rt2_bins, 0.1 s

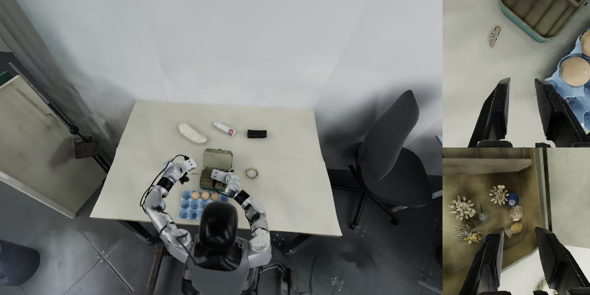R 413 -5 28, 55 21 -81, 83 -23 50, 32. L 355 188 94, 20 -27 -94, -82 -58 0, 26. Camera -145 -5 1119, 56 3 -83, 7 -100 1

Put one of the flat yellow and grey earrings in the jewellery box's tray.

0 128 128 131 128 127 128 155 128 128 128 128 128 128 175
